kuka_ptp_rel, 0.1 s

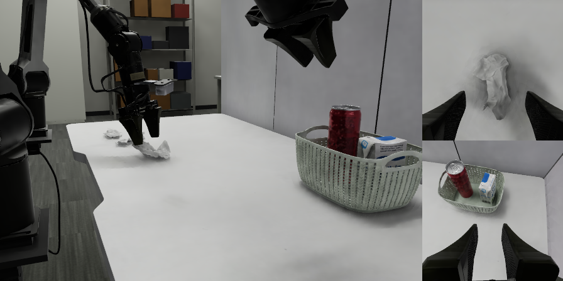R joints -20 84 -65 32 41 -51, 391 -373 248, 67 15 -72, 21 -98 -1, 29. L joints -41 102 -52 4 31 -1, 259 94 50, 15 -14 -98, -66 -75 0, 75. Camera 81 -800 255, 35 91 -23, 93 -36 0

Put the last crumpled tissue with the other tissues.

R: GRIP(29.5)
L: PTP_REL {A1 -0.01, A2 1.32, A3 0.07, A4 0.22, A5 -1.34, A6 -0.22}
L: GRIP(73.8)
